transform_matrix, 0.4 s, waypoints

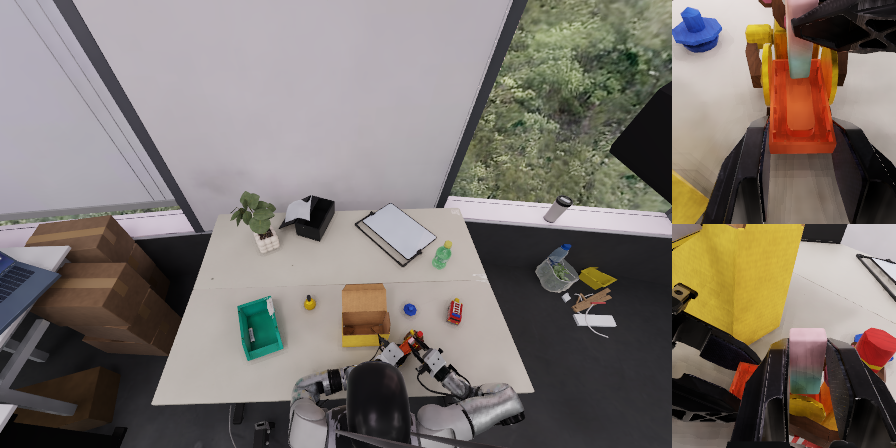R 258 -164 80, 79 59 -16, 61 -76 23, 19. L 246 -137 28, 54 -73 -41, -80 -60 0, 31. Camera -57 70 1039, 65 3 -76, 3 -100 -1
right matrix: -0.013 0.609 0.793 0.258 0.286 -0.758 0.587 -0.164 0.958 0.234 -0.165 0.080; gripper: 0.019
left matrix: 0.246 -0.804 0.542 0.246 -0.332 -0.595 -0.732 -0.137 0.911 0.000 -0.413 0.028; gripper: 0.031

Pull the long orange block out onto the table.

right matrix: -0.014 0.610 0.792 0.258 0.286 -0.757 0.588 -0.164 0.958 0.235 -0.164 0.081; gripper: 0.000
left matrix: 0.247 -0.805 0.540 0.235 -0.335 -0.594 -0.731 -0.125 0.909 0.000 -0.417 0.029; gripper: 0.000
